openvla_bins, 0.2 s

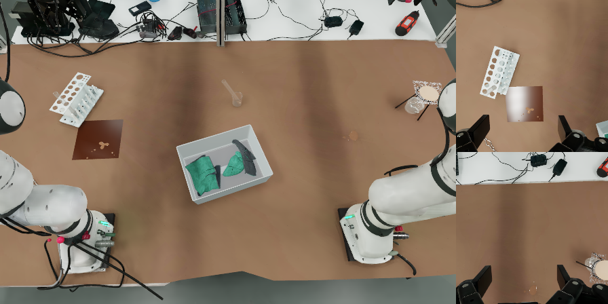R 583 -499 968, -5 19 98, 100 -1 5, 85. L -532 -416 963, -1 44 90, 100 -2 2, 85. Camera 1145, 1 -44 -90

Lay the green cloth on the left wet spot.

125 132 129 128 126 123 135 131 131 128 128 129 131 134
